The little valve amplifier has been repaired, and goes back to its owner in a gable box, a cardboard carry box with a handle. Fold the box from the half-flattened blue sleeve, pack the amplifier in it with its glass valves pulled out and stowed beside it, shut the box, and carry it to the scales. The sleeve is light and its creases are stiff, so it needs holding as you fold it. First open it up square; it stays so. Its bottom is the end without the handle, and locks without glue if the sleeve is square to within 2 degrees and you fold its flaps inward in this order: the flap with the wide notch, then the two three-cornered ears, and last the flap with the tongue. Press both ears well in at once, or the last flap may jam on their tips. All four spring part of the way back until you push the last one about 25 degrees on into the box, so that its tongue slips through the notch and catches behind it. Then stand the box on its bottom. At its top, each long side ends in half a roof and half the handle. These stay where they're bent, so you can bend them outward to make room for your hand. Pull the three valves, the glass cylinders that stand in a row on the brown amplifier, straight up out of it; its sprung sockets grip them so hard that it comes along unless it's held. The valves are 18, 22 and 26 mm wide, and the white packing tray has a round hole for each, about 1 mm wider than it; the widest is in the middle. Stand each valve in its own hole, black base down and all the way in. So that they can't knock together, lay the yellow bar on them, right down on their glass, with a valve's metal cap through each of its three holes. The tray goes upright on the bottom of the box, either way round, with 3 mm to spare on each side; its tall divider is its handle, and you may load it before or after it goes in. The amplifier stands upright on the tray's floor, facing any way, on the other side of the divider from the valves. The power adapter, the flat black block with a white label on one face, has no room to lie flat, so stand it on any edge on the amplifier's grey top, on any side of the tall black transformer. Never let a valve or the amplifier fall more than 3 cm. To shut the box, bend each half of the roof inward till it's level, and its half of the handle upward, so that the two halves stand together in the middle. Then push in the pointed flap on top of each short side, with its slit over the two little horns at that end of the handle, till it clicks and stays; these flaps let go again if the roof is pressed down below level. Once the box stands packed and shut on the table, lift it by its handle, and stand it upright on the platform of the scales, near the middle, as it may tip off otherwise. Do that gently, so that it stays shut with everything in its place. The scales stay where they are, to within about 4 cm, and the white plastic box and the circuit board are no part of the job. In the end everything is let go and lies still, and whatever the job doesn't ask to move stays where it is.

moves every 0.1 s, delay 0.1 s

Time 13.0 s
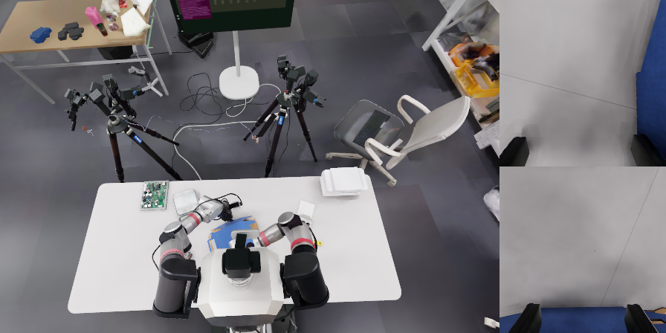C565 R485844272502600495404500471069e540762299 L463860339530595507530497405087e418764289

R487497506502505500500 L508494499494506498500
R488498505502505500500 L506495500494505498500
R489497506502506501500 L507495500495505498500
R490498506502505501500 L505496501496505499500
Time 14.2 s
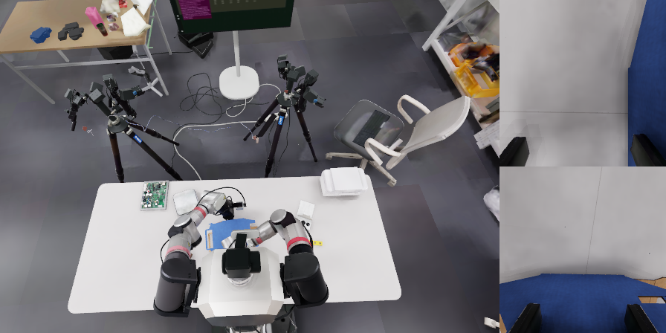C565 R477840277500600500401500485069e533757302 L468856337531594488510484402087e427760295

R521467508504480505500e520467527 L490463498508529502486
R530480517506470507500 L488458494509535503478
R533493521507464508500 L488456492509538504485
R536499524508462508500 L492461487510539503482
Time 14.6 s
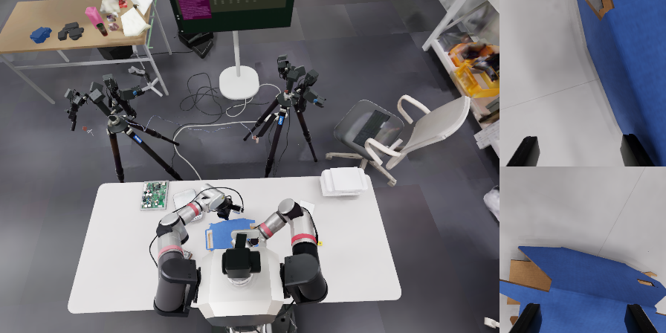C565 R485830282490599505413493452069e543746311 L463841335521597485469493405065e414755296

R535499524507461509500e561478499 L495469479510538503489
R528501528507461509500e557480493 L500483465510538503489
R520504529507461510500 L505492457510539503494e487487502
R513504534508461510494 L507499448508539504493e494490504
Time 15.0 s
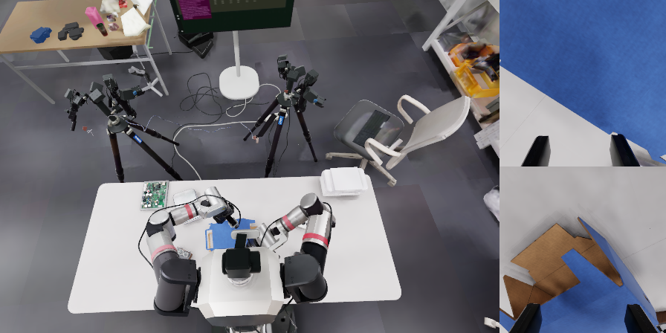C565 R497830294472596504457491410069e564735313 L462831323509599491423501436048e405749297

R509505537508462509494e507474504 L508500450509539504495
R506504531507470507494e506488501 L507501459507531502495
R504503525505475506500 L507500469505523501500
R502502514503487503500 L503499485503512501500e505496505
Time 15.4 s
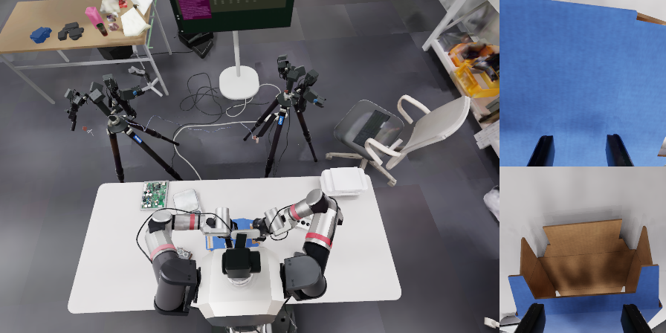C565 R500832306460591496507498400062e568726314 L465831304500600499402500479042e404748297

R500501505501497501500 L503499496501504499500e503494505
R500500498 L502498504
R499500497 L501499502
R499500497 L502498502
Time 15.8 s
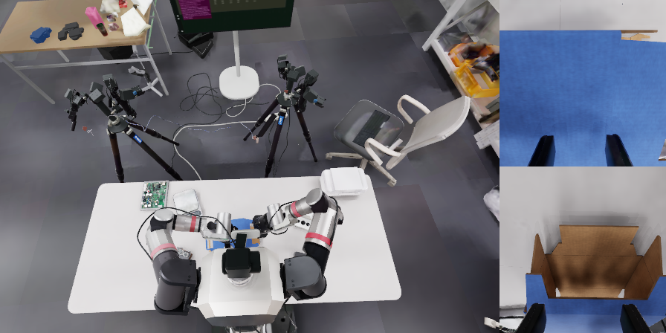C565 R500832309458591495513501401061e568725314 L465832301500600500401500486041e405747298

R499500498 L502498503
R499500498 L501499502
R500500498
hold
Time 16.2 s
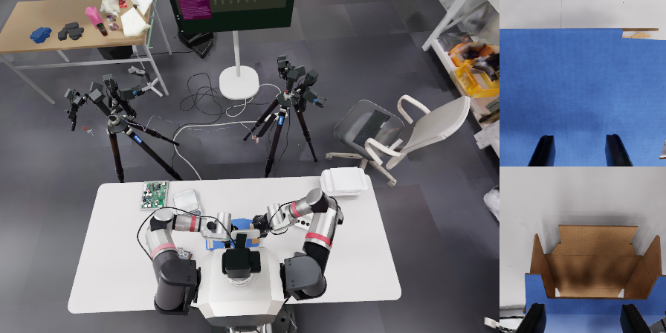C565 R500832309458591495513500401061e567726314 L466831301500600501401500486041e405747298

hold
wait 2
R494506496 L504506499
R488512492 L507512498
R491508494 L505512497
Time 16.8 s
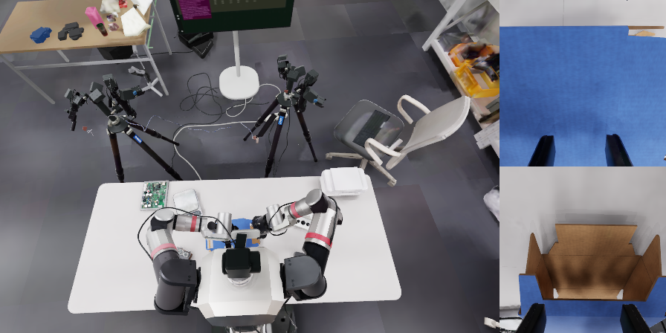C565 R498834308458591495514500401061e568727314 L467833302501600501401501486041e406747298

R497502498e509513492 L501510498e507498505
Re512512491 L499506498e506494506
L498502497
L499502496
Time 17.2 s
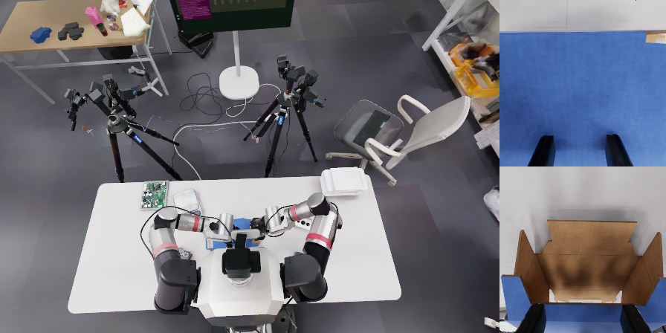C565 R497835306458591494514500401061e569733312 L468835301501600501401501486041e408747299

L499502495
Re508509493 L499502495
Re508509493 L499502496e503498503
L499502497e503498503
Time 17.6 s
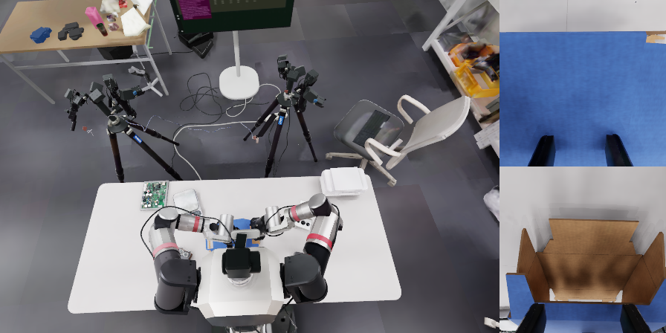C565 R497835306458591495514501401061e570734311 L468835301501600501401501486041e408747300

L499502497
L499502497
L499502497
L499502497
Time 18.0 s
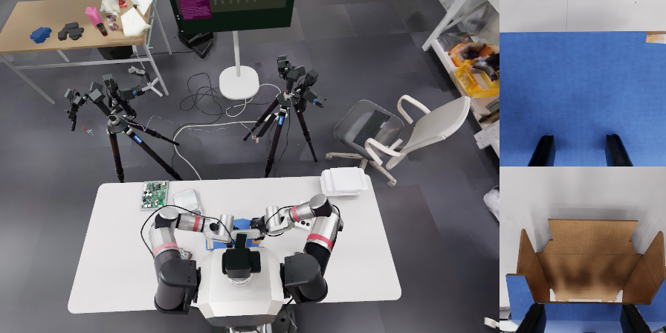C565 R497835306458591495514500401061e571734310 L468835301501600501401501486041e409747300

L499502497
L499502497
L499502497
L499502497
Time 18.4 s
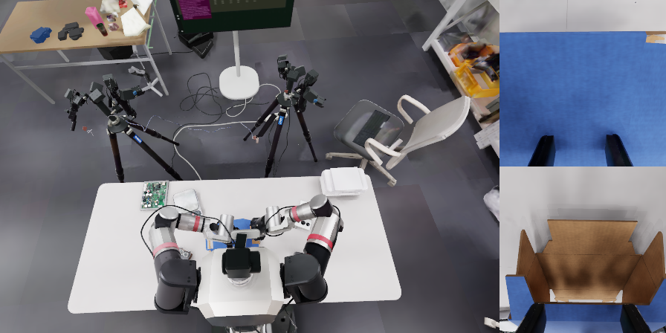C565 R497835306458591494514500401061e571735310 L468835301501600501401501486041e409747300

L499502497
L499502497
R498506500 L499502497
R496513500 L499502497
R492515499 L499502497
R491514498e497522491 L499502497
R488510498e499522490 L499502497
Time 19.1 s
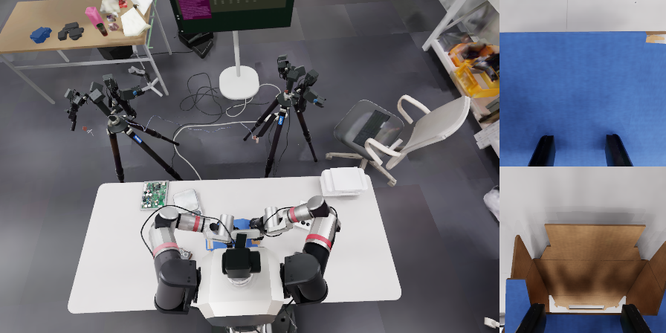C565 R495840307459591495514501401061e569739309 L468835301501600501401501486041e409747300

R487506497 L499502497
R503504504 L499502497
R519505510 L499502497
R525506521 L499502497
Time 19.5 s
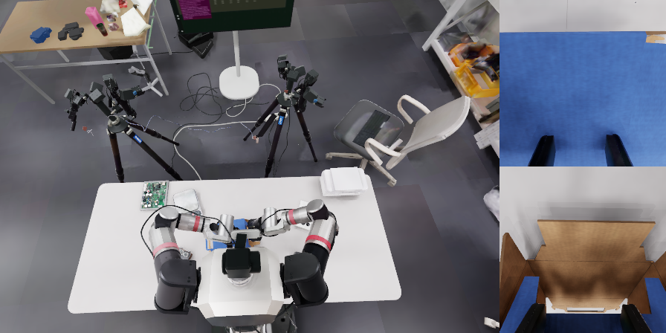C565 R494842307458591494514500401061e569743307 L468835301501600501401501486041e409747300

R519504527e505497499 L499502497
R508505533e499505498 L499502497
R500507531 L499502497
R494516518 L499502497
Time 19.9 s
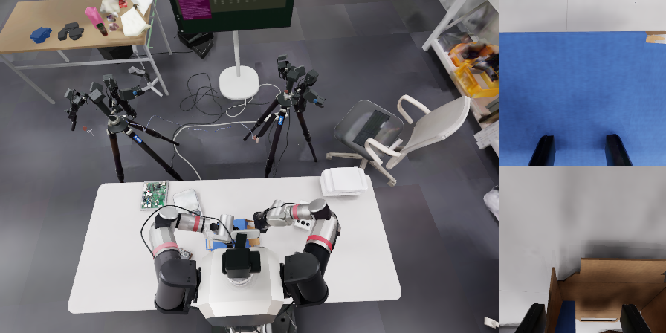C565 R500845318459591494514500401061e570743307 L468835301501600501401501486041e409747300

R496525506 L499502497
R497520490 L499502497
R498510483 L499502497
R494504476e505507493 L499502497
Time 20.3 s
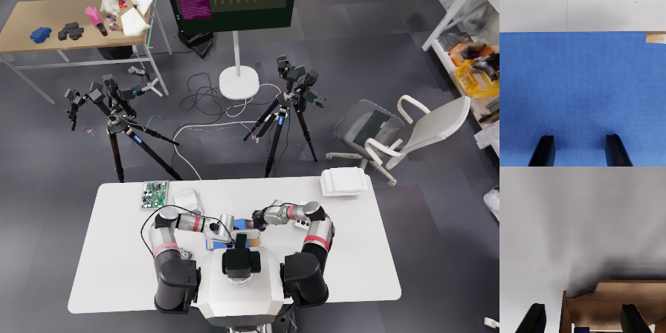C565 R499852320458591495513500401061e566748306 L468835301501600501401501486041e409747300

R490501474e505509491 L499502497
R485500479 L499502497
R483500484 L499502497
R494493482 L498502498
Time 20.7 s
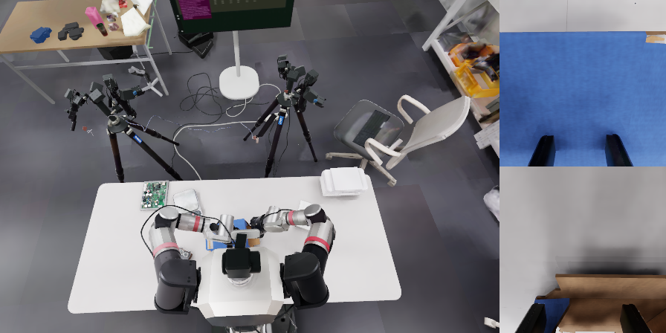C565 R496853311459591495513500401061e568750303 L468835300501600501401501486041e409747300

R507486480 L498502498
R518481476 L499502498
R520478472 L499502498
R515486466 L499502498
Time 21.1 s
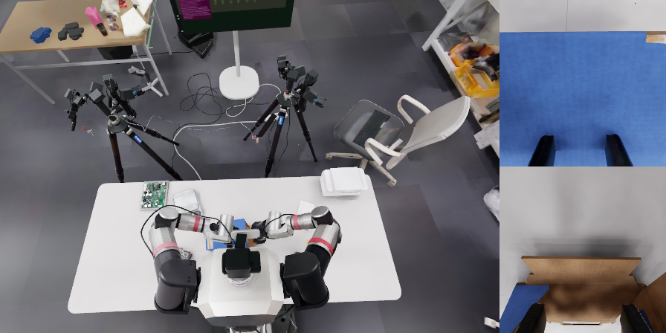C565 R500847302459591495514500401061e575749300 L468835300501600501401501486041e409747300

R509493462 L499502498
R503503468 L498502498
R501511477 L499502498
R498519490 L499502498
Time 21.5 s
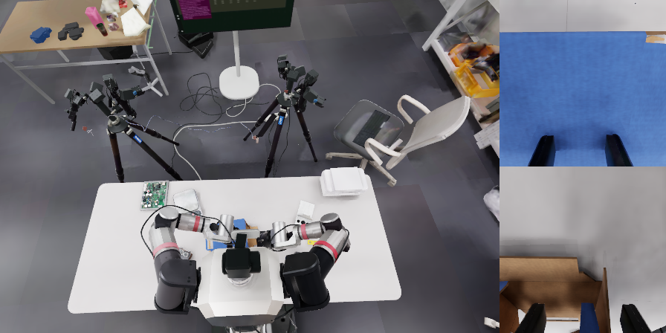C565 R504846289459591495514500401061e582751293 L468835300501600501401501486041e409747300

R497523499 L498502498
R496515511 L499502498
R495507517 L499502498
R489501522e488500511 L498502498
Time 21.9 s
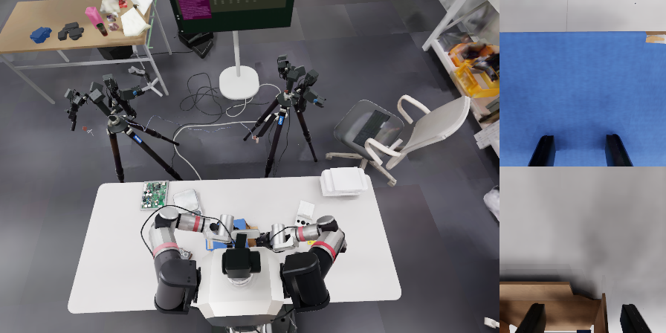C565 R503853290459591494513500401061e579755293 L468835300501600501401501486041e409747300

R485500520e486502510 L499502498
R481499516 L499502498
R481499513 L498502498
R498497509500500501506 L499502498
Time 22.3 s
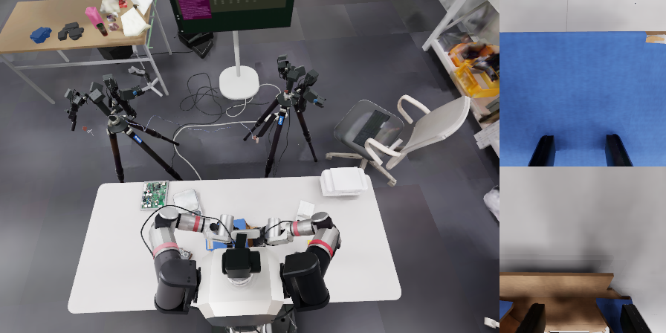C565 R497853297459591494513500401061e574754296 L468835300501600501401501486041e409747300

R516495509500500501506 L499502498
R520498513500500499519 L498502498
R512499516500500500516 L499502498
R497501514501500500515 L499502498
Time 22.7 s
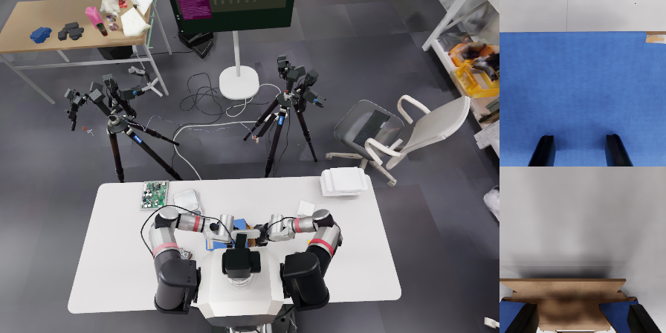C565 R501852301458591494513499401077e574752298 L468835300501600501401501486041e409747300

R488503508501500499507 L498502498
R478501501 L499502498
R478500501 L499502498
R478500499 L499502498
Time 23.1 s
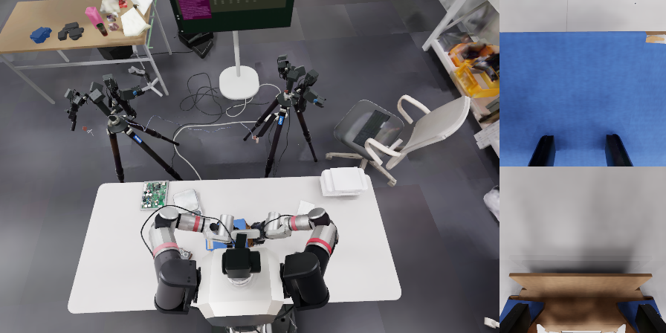C565 R497853304459591494513500401087e570753300 L468835300501600501401501486041e409747300

R477499499 L499502498
R499498501 L498502498
R520497502 L498502498
R537498504500500500491 L499502498
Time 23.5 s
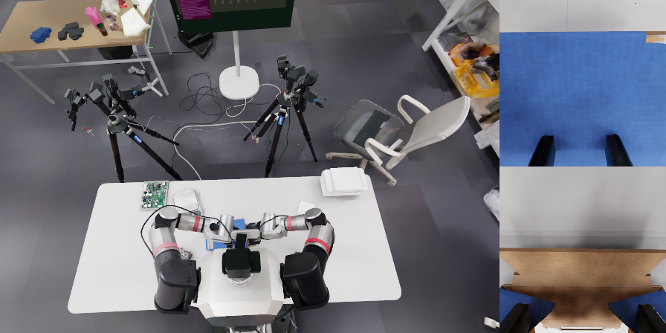C565 R494853303458591494513500401087e569754300 L468835300501600501401501486041e409747300

R541498504500500501491 L499502498
R538502504500501500471e522489493 L499502498
R532504503500500499476e516493493 L499502498
R519511501500500500482 L498502498
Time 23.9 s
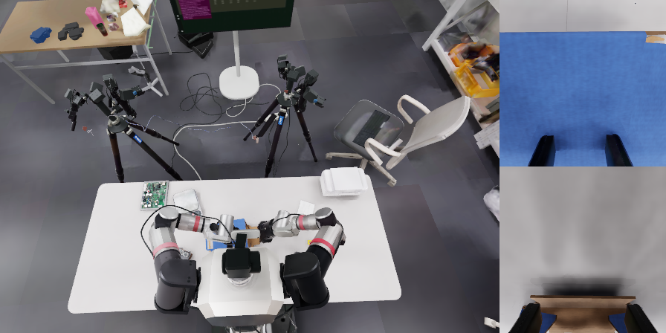C565 R509853306458591494514500401063e577749299 L468835300501600501401501486041e409747300

R511517502500501500494 L498502498
R504511499 L499502498
R501503499 L499502498
L499502498
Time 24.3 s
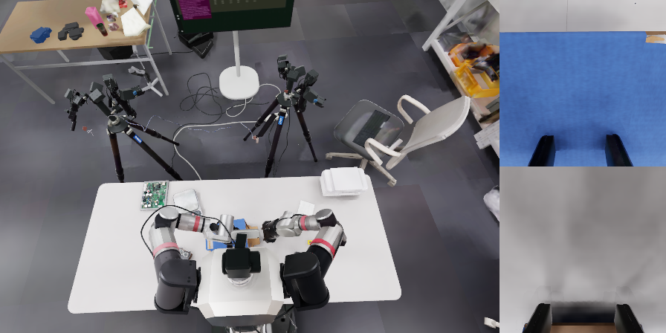C565 R513857306458591495513500401051e578749298 L468835300501600501401501486041e409747300

L499502498
L498502498
L498502498
L499502498
L499502498
L499502498
L499502498
L498502498
L498502498
L499502498
R498504500 L499502498
R496508499 L499502498
R493506499 L499502498
R490501499 L498502498
